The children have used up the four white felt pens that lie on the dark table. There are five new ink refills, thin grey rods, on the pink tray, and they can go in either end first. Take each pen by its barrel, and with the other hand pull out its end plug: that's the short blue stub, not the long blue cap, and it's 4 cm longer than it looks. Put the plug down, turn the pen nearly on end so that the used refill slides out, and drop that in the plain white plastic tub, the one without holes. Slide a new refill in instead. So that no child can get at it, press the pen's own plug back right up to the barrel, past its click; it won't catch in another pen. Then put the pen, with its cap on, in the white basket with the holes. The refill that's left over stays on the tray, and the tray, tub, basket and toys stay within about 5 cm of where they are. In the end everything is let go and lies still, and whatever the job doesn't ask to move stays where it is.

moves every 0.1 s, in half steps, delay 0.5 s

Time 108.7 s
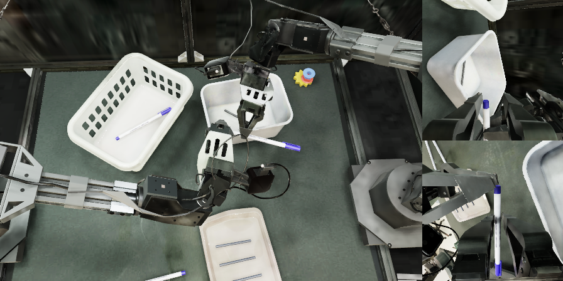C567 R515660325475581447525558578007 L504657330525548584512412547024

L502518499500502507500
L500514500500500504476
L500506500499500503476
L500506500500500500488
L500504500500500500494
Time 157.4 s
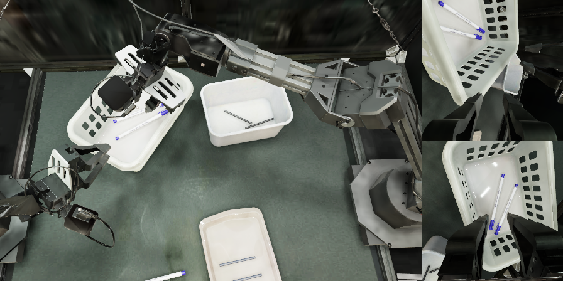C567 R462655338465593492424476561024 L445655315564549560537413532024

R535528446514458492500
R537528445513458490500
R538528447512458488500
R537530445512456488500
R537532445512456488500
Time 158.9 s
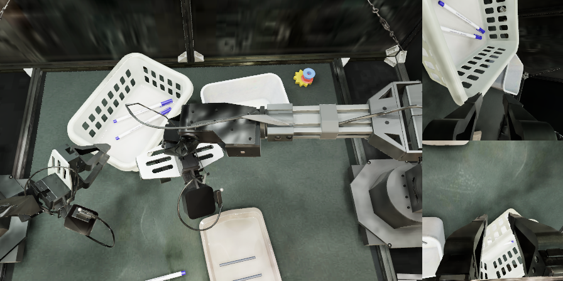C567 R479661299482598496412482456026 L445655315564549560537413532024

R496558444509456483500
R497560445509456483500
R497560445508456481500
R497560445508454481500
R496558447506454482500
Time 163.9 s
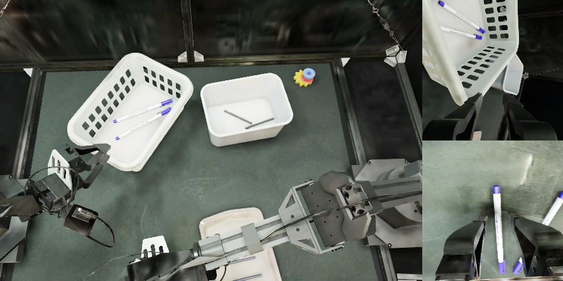C567 R473696255509600502518500402013 L445655315564549560537413532024

R502478499
R504456500
R511430503
R514404501
R513402499499500505493
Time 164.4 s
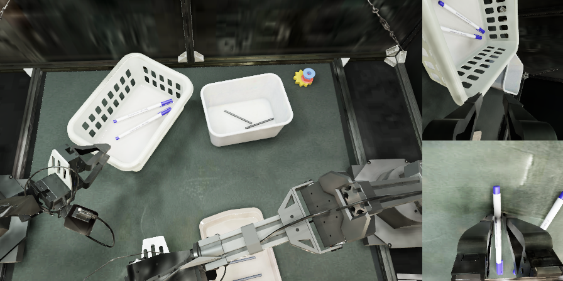C567 R473696255509600502518500402008 L445655315564549560537413532024

R521416499500516504493
R527426498502532503493
R520444495503558505493
R512460493506576506493
R505474492508596505493
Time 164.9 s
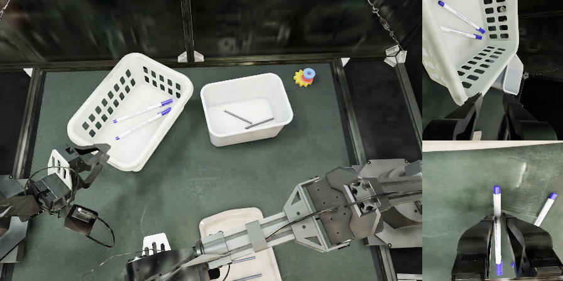C567 R475687256511599502518500402008 L445655315564549560537413532024

R503478493510610505493
R500480493510616505493
R499480491510616505493
R499486491509614504494
R501494490509616504493
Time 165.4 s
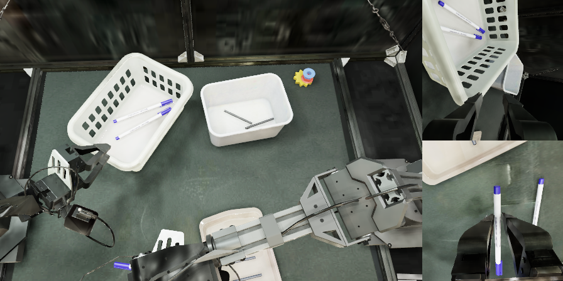C567 R479680257511599502468505406008 L445655315564549560537413532024

R499498491509616504493
R500498493508618502493
R499498494508616502494
R498498497509616504494
R498498497508606502493
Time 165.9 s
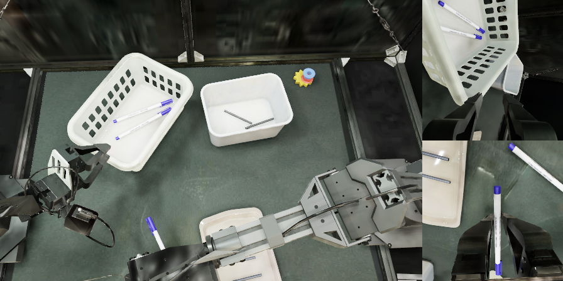C567 R479677257509600502404509473008 L445655315564549560537413532024

R495498496508596502493
R507490519496572505493
R517484544486552511493
R524464567482538516493
R525450576482534516493
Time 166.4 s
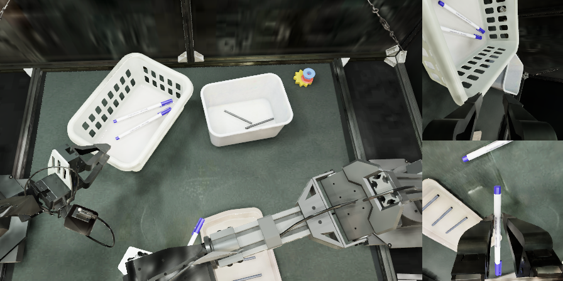C567 R479677256509600502422506562008 L445655315564549560537413532024

R531454575482530513493
R521464543487520510493
R522466545487520510493
R529466548486522508493
R534462564483526510493
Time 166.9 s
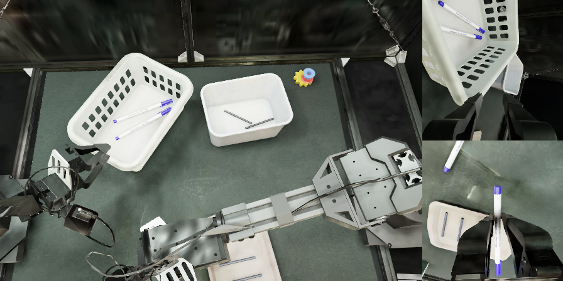C567 R484677265505600492453509588008 L445655315564549560537413532024

R520470553488520507493
R520472553488520507493
R528472551485520507493
R535468563484524508493
R522474552488520507493
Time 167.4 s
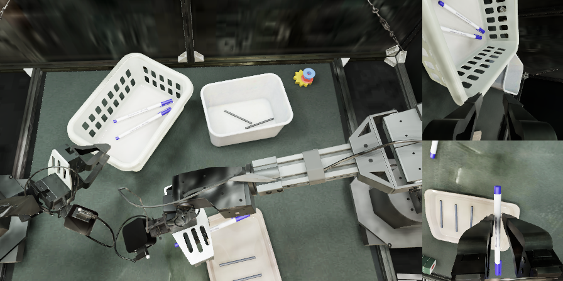C567 R491672277499598483468516593008 L445655315564549560537413532024

R524478551487520506493 L516502507500494500500
R528478551484520505493 L533502513500490500500
R535474565481524504493 L545500517499488498500
R524478551487518506493 L531498516499490498500
R524480548486518504493 L544498523499486498500
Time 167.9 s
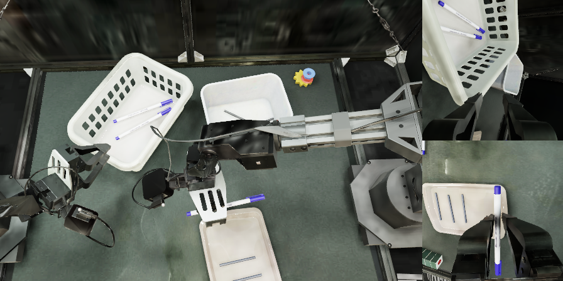C567 R496668290493596474483524596008 L445655315564549560537413532024

R531480547485518502493 L563498527499480498500
R535478563482524501493 L576500533501476497500
R527482552488518503493 L553500526500482496500
R527484549485518502493 L555498525500482496500
R529482548482518501493 L564498529498480497500
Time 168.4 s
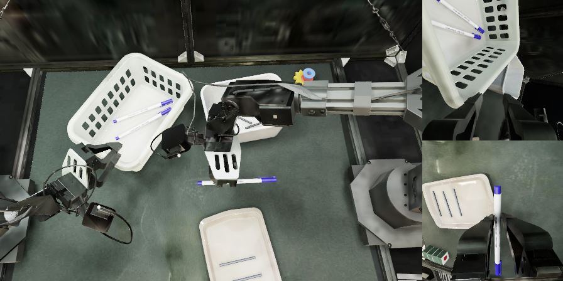C567 R502665301488593466495534594008 L452656317560550563536413534024

R535480563479522501493 L576496536500476496500
R528484551487518501493 L553496529501482497500
R522486536485518502493 L554494528501484497500
R518486526482516501493 L564494529499482498500
R521486532479520501493 L576494533500478496500
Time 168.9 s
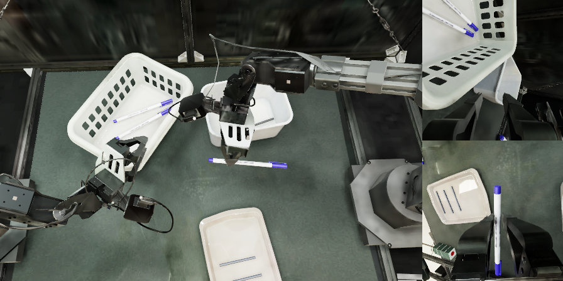C567 R508663313483589457509544589008 L466658322551550571531413539024

R515490528486516499493 L553492529500482496500
R507496512491508501493 L554490524500482496500
L559488520501482497500
R497502495 L562488521500482496500
R498502497 L552486520500484496500
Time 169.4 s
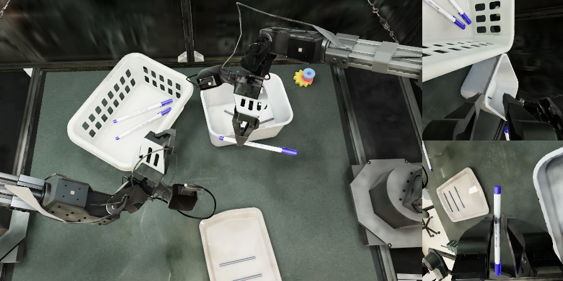C567 R514660323477583450522555581008 L481659327541550577526413542024

R498502497 L535484516500488496500
R500502496 L530482510500490496500
R501504497 L527478507501492495500
R501504497 L525480503500494493500
L523478503500494496500
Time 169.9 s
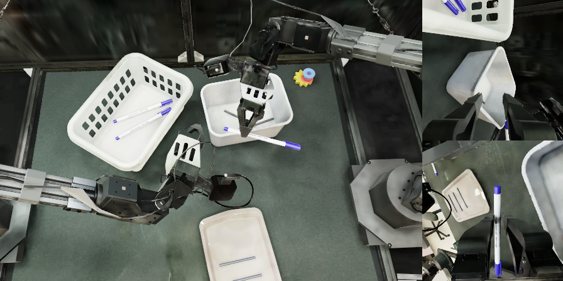C567 R515659325475582448525557579008 L493661330531550581522413545024

L523478500500494496500
L522476498500494496500
L521478497500496493500
L520476498500498493500
L514476496
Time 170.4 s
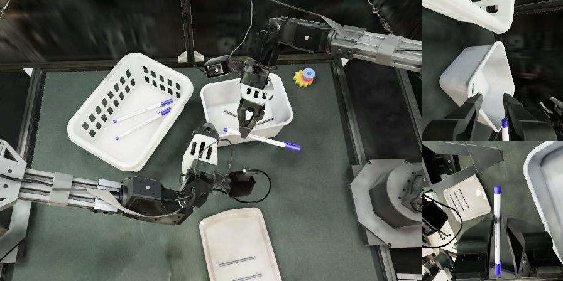C567 R514659325475581448524558578008 L498662331526549583519413546024

L510474497
L508474498
L508474498
L506474499
L506476499
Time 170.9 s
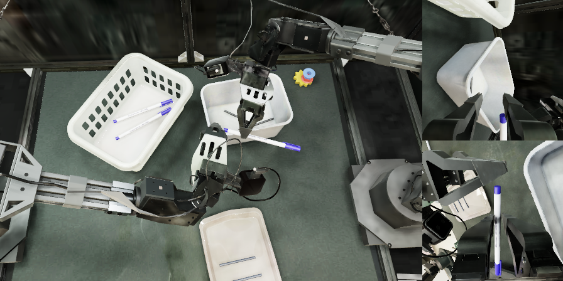C567 R515659324475581448524558578008 L501662331524549584517413546024

L506476499
L503480498
L502482499
L502486499
L501490502
L501494502
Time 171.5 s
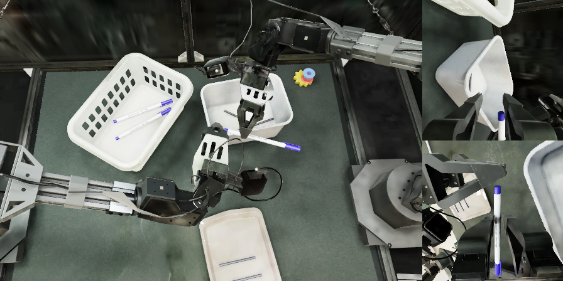C567 R515659324475581448524558578008 L501661331524549584517413546024

hold
hold
hold
hold
L506500499
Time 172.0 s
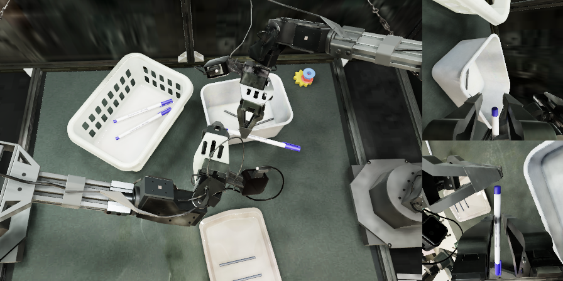C567 R515660324475581448524558578008 L502659331525549584516413546024

L511500496
L511502496
L511510496498498501500
L513516494
L513518494
L510516494
L506516494
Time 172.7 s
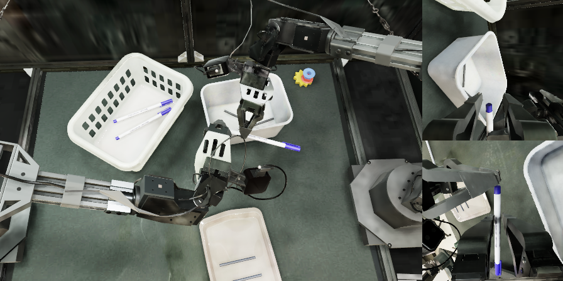C567 R515660324475581448524558578008 L503657331526548584514412546024

L504516495
L504516495
L502514496
L500510500
L499506503501498502476
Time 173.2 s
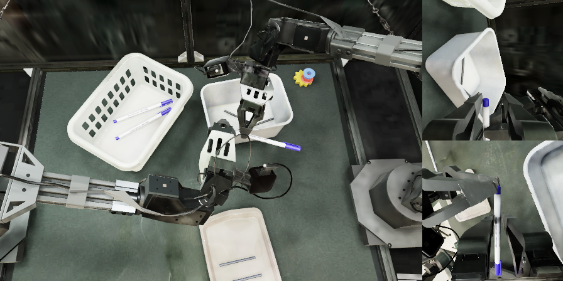C567 R515660324475581448525558578008 L505656330525549584513413547024

L499504503501498502476
L498502501500498500488
L498498501500500500495
L498498501500500500495
L498498501500500500495
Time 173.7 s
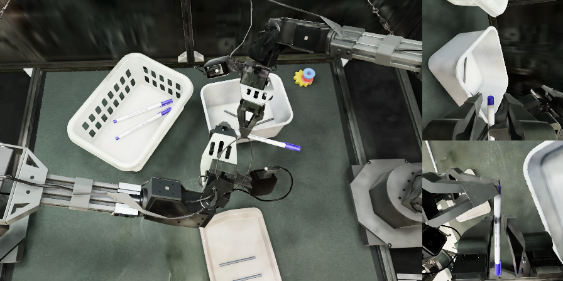C567 R515660324475581448525558578008 L505658330525549584515413546012

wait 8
L488500503
L476500507
L459500513
R504500502 L441502519
R508502505 L428508520495494499495
R503500505 L428512513490494499495
R501500506 L447524485476492503495
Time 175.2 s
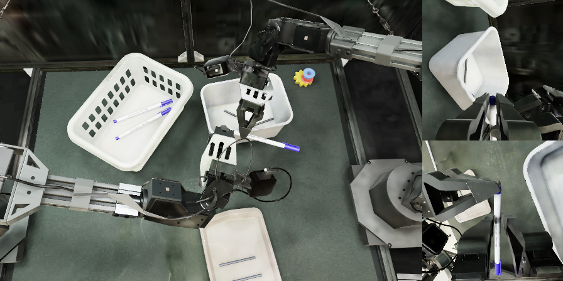C567 R514659324474581448524558578008 L504658329526548584516412545006

R500500504 L466534462464488506495
R502494508495506503493 L478540448456488508495
R506490513487512506493 L489540439452488506495
R509482523477518509493 L496534435453488503495
R514478527472522512493 L499532433453488503495
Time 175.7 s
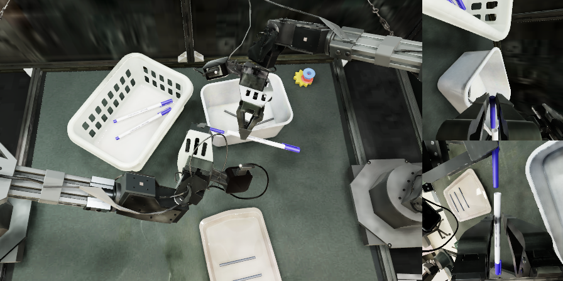C567 R514660324475581448524558578008 L492660330524553581515415551006

R515476528469526514493 L500530434451488504495
R514476527466526513493 L500534434452488506495
R514474527466526513493 L500538437452488506495
R514476524466524513493 L500544442452486506495
R514476527467524515493 L498552450451486508495
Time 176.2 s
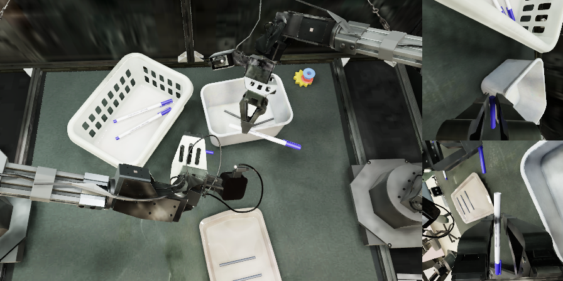C567 R516657328466574442529567569008 L488669319513578561515438577006

R514476527467524515493 L498558454451486508495
R512474528465526516493 L501564462451486508495
R512474528465526516493 L503568470451486508495
R511478522471520513493 L504570484464490506495
R509482518476516510493 L505570492476492503495
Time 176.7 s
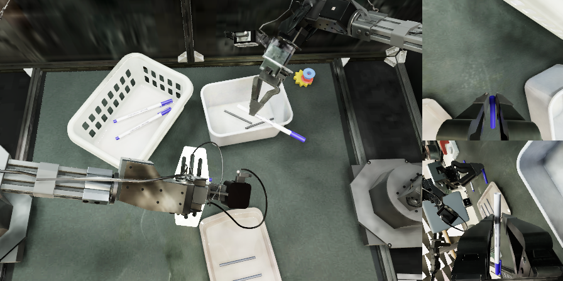C567 R519651335447555436533583544008 L487675304506595531510469594006

R504490507454524478493 L506560494487496501495
R500494500432532450493 L501554495494498501495
R500500496420536434493 L499538498
R500500496418536430493 L497526499
R501500497419536427493 L496518500
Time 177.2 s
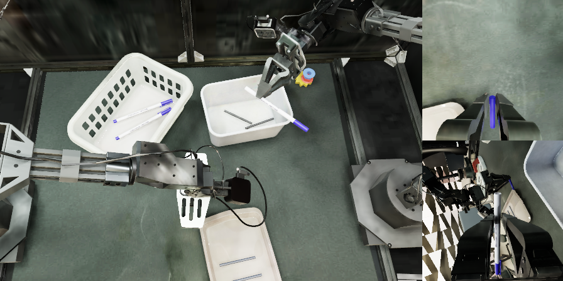C567 R522646341431535436530593519008 L486688298500600503504497600006

R501498497419536427493 L495518499
R501500495419536427494 L495518499497498502517
R501498495420536429494 L496516500497498502517
R501496495451522457493 L497486499497498502515
R501492495481508484493 L499454498
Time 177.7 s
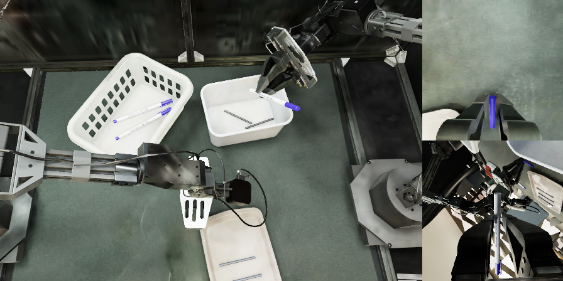C567 R522646342430532437567559455008 L487693298500600502503498600006

R501490495 L518444475499496498505
R502490496 L541438452501492495500
R502490496 L546446437500490493500
R501490495 L546464421500490496500
R502492496 L546484418501488497500
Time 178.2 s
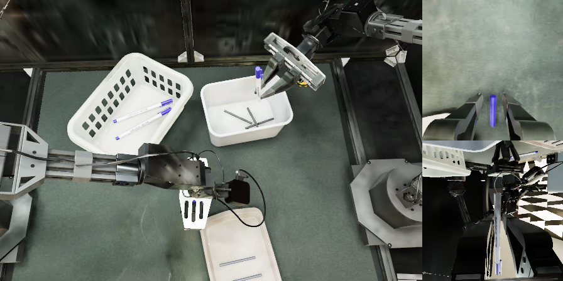C567 R522647342430532436567499426008 L485693297497600500502500600024

R502496499 L546492418499486498500
L535492442499492498500
R500498500520492518493 L535492442499492498505
R500500500541484536493 L542492437501486497505
R498500501552478548493 L548494424500484496500
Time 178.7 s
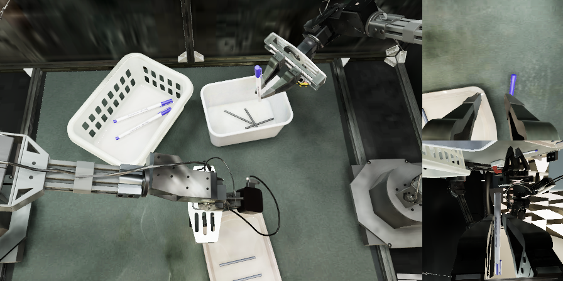C567 R522646342430532436567499426008 L492685287498600500493500600027

R498500501535486530493 L533492438500492496500
R498502501544480539493 L531506439500494496500
R498502501562472556493 L536518439500492496500
R497502502550478544493 L529516455499494498500
R496502505552476548493 L517508466
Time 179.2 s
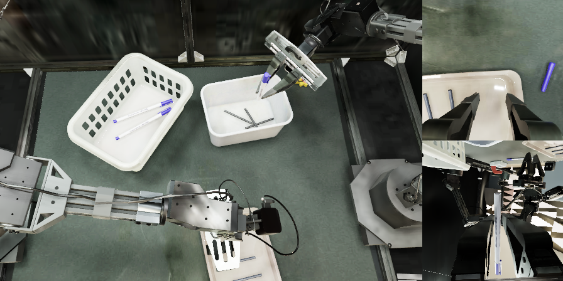C567 R522646341430532437571526434008 L500686274498600500482499598032

R496502505568470562493 L510504482
R496500505580464571493 L508504490
R494504506582462574493 L509504492
R490508499557470545493 L506506491
R488514491534478514493 L506504494
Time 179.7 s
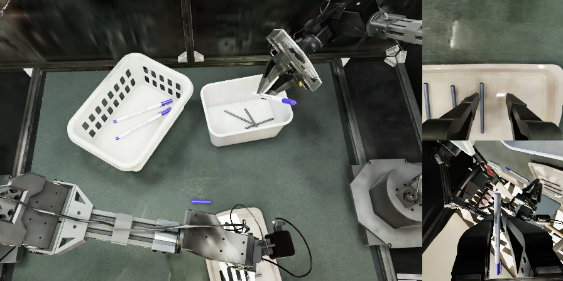C567 R523645341429532437563568464008 L505691264497600500479499598032

R483524480527478495493 L505502492
R480528470532472490493 L503500493
R478528467536470490493 L500498493
R476526468536470490493 L500496493
R477522470537470492493 L500496493
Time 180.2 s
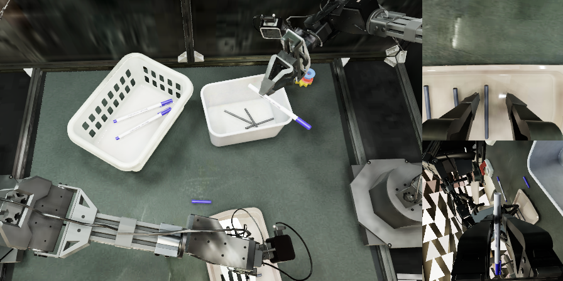C567 R522646340432536436532593519008 L506693264498600500479500598032

R480522470539470491493 L500494493
R478520471539470491493 L501494495
R479518473534472491493 L501494497
R482512483525480494493 L501494497
R485510486523484495493 L501494497
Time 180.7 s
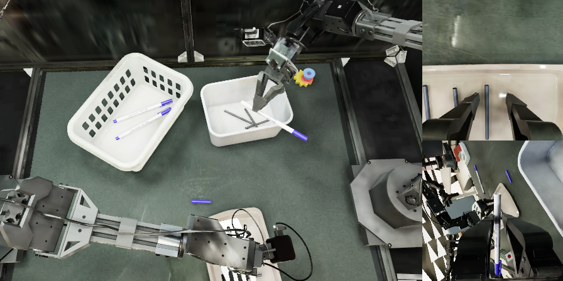C567 R519653334448554434534584542008 L506694264498600500479500598032

R484506489521484497493 L501494497
R483506487521484497493 L502494499
R484504489520486498493 L502494499
R487502494513490499493 L502494499
R485500495514490501493 L503494501
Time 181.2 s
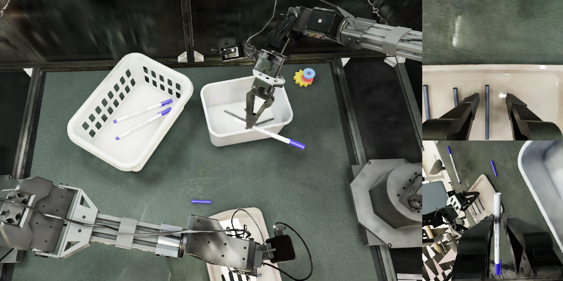C567 R517657328464571439532571563008 L506694264498600500478500598032

R485502495516488500493 L503496501
R484502493516488500493 L503494501
R485498495512490500493
R488496500508494502493
R489496502505496504493
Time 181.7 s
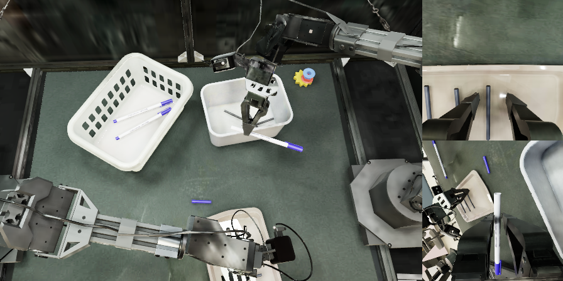C567 R516659326472578444529563572008 L506694263498600500478500598032

R489496502 L503496501
R489496502 L503496501
R491496501 L503496501
R493498500
R496498500
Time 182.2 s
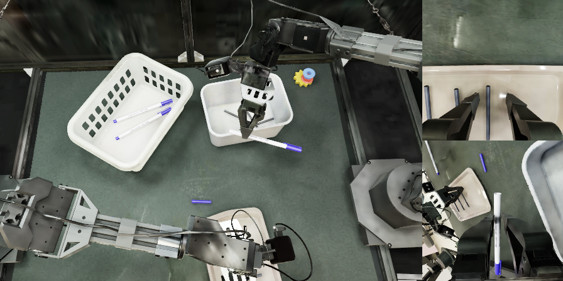C567 R515660325476581447526558577008 L506694263498600500478500598032

R496498500
hold
hold
hold
hold
L501506497
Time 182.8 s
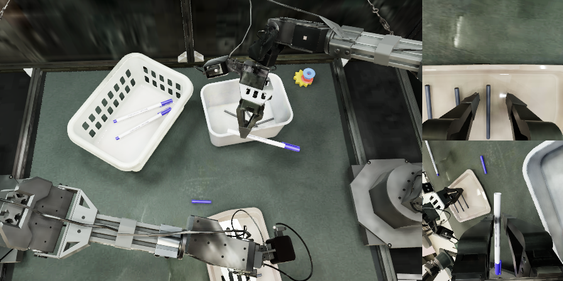C567 R514660325475581448525558578008 L506693263499600500478500598032

L499514494
L500514496
L496512498
L495512499
L495512499
L493512500
L493512500
L494512501501500502468
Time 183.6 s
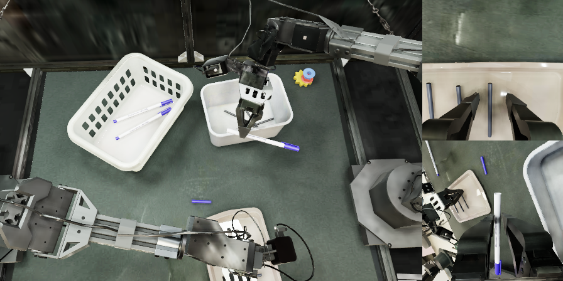C567 R514659325475581448524558578008 L507693263500600500479500598032

L493512500501500502468
L496508500501500502482
L495506503
L497506502
L497506502
L496478505
L496452505
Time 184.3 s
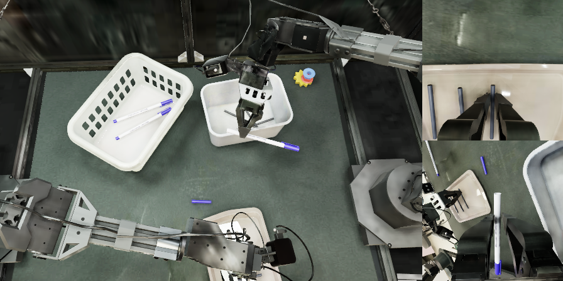C567 R514659325475581448524558578008 L506694262501600500479500598004

L495424522511508503497
L499398533521518499497
L497400553527526498497
L492414561528528500497
L496438547520520498497
L490452553521520499497
L485456565524524502497
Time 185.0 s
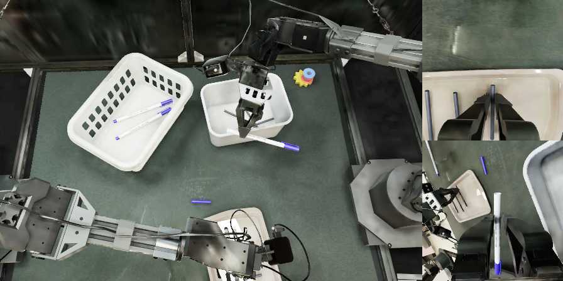C567 R514659325475581448524558578008 L503688266494600507483492598004

L490460553521520499497
L489458560522518501497
L486456569524522502497
L489460560521518499497
L489460567522518501497
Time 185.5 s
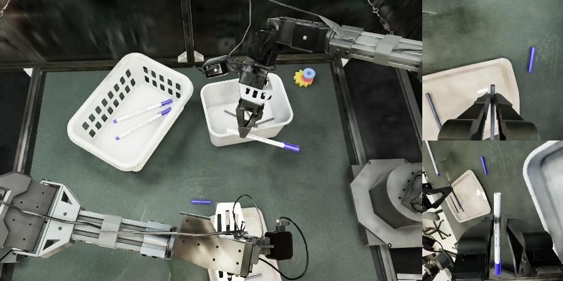C567 R514659325475581448524558578008 L500677278494596526502474597004

L486460574526520501497
L487464564522516501497
L487462568522518501497
L484462575525522503497
L489464563522518501497
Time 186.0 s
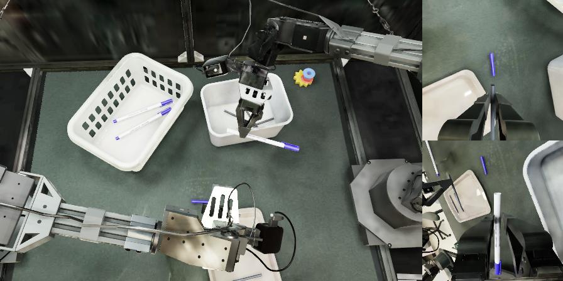C567 R514659325475581448524558578008 L496671290496591542518459590004

L486464567522518501497
L483462573524522502497
L487466564522518501497
L486466567523518503497
L483464573525520503497
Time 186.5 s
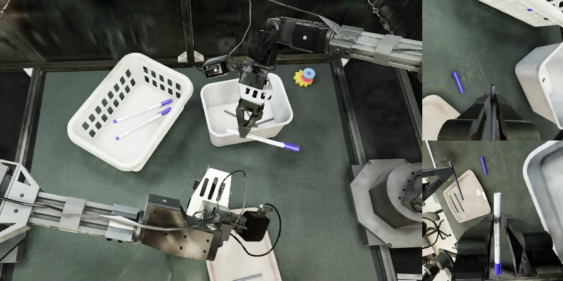C567 R514659325475581448524558578008 L492665303501582558533445577004

L486468562522518501497
L485468568523518503497
L483464573526522505497
L485470560523518503497
L484468566523518503497
